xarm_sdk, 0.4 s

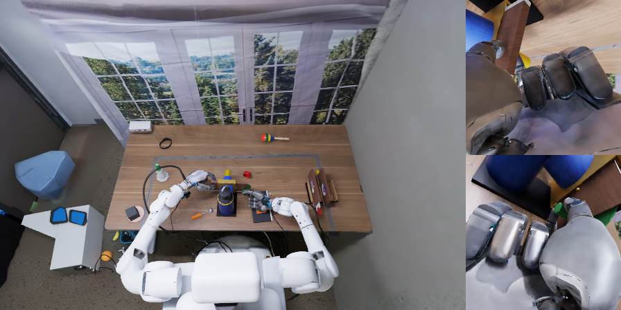R 483 -91 78, 36 93 9, -1 -9 100, 12, tips -40 -157 223, -39 -178 223, -17 -149 123, 4 -150 118, 19 -160 112. L 526 64 118, -7 -57 -82, 99 -12 0, 9, tips -63 150 220, -64 169 221, -35 144 125, -13 145 122, 3 153 113. Camera -113 -18 1442, 53 -2 -85, -7 -100 -2
right.set_servo_cartesian([483.5, -90.8, 78.3, 84.8, -1.2, 159.0])
right.set_gripper_position(109)
right.move_thumb(-40.4, -157.5, 223.3)
right.move_index(-38.7, -177.8, 223.4)
right.move_middle(-16.8, -148.9, 123.1)
right.move_ring(3.8, -149.8, 117.8)
right.move_little(18.9, -160.1, 111.8)
left.set_servo_cartesian([526.4, 63.8, 118.4, 179.9, 35.0, 83.2])
left.set_gripper_position(78)
left.move_thumb(-63.3, 150.4, 219.6)
left.move_index(-63.9, 168.9, 220.9)
left.move_middle(-34.6, 144.4, 124.6)
left.move_ring(-12.7, 145.0, 122.0)
left.move_little(3.3, 152.7, 113.4)

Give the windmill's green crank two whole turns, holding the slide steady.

right.set_servo_cartesian([483.5, -97.0, 100.5, 84.4, -1.2, 158.9])
right.set_gripper_position(0)
right.move_index(-38.7, -177.7, 223.3)
right.move_little(18.8, -160.1, 111.7)
left.set_servo_cartesian([527.0, 65.0, 118.3, 179.9, 35.0, 83.2])
left.set_gripper_position(0)
left.move_thumb(-63.1, 150.2, 219.6)
left.move_index(-63.6, 168.2, 220.6)
